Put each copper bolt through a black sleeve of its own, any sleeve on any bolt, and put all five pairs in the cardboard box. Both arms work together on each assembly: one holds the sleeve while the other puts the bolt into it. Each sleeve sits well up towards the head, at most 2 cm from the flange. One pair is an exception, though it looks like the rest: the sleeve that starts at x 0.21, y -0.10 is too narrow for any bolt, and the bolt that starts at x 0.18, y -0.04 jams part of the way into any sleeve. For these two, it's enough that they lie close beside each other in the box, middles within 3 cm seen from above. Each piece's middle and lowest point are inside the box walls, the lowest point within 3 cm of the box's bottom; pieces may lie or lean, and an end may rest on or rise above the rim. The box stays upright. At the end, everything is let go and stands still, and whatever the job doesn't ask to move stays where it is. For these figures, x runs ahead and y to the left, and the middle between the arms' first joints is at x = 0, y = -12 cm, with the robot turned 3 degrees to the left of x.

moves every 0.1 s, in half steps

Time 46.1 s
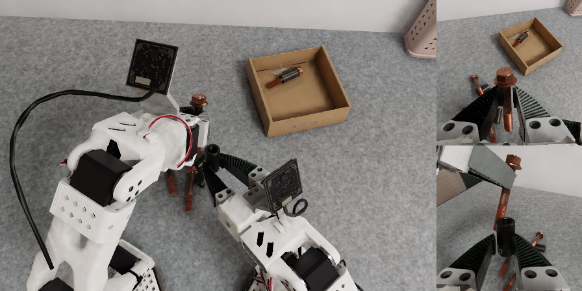C565 R502594290443531576582518554017 L502581301542562566590480461010

L507448496526508489490
R498496499 L505452495524506489490
L507452494524508489490
L507452494524508489490
L505456495522506490490
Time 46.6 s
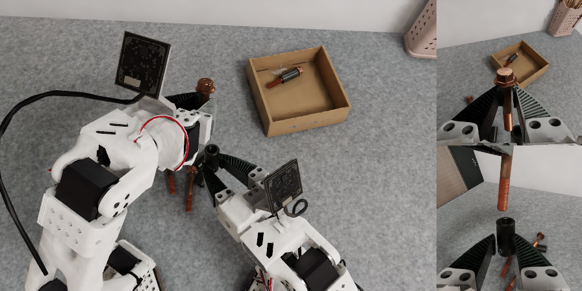C565 R502594290443531576582519554017 L504573300549550571587481454010

L501466496517504493490
L502480493513504494490
L504488491512506492490
L505498488509506495490
L505506488506508498490
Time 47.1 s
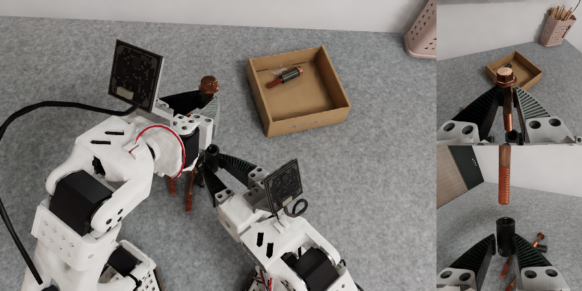C565 R502594290442531576582519554017 L505570298554541574584481449010

L505502488508508498490
L504498493506504498490
L501496498
L499492498
L499494498
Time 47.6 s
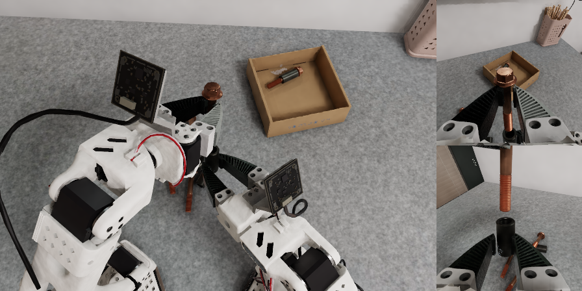C565 R502594290442531576582519554017 L506571297556540573583482447010

L499494498
L499492496
L499492498
L500496500
hold
L501502496504504501490
